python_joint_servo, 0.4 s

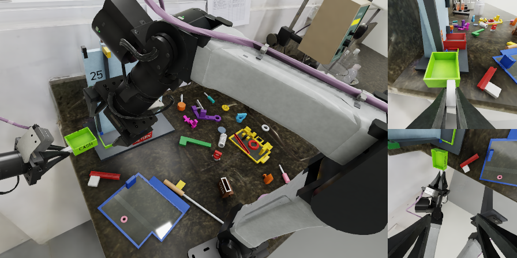R joints 33 81 81 -63 -14 95, 259 -18 259, 24 44 -87, -81 -40 -43, 65. L joints 1 114 46 15 61 52, 370 89 63, 30 -87 -38, -95 -31 -4, 12. Camera -34 6 597, 54 -41 -74, -41 -89 20
right.servo_j([0.569, 1.418, 1.420, -1.103, -0.236, 1.666])
right.gripper.move(0.065)
left.servo_j([0.016, 1.984, 0.802, 0.253, 1.069, 0.905])
left.gripper.move(0.012)

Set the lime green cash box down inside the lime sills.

right.gripper.move(0.064)
left.servo_j([0.003, 2.070, 0.844, 0.256, 1.086, 0.894])
left.gripper.move(0.000)
